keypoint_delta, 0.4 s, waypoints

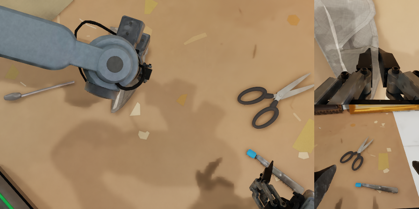R 246 720 85, 36 57 74, 89 3 -46, 101. L -46 929 360, 11 94 32, 94 0 -33, 10. Camera 960, 0 96 28, 100 0 0

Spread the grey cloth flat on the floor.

L499504504492499505510499498
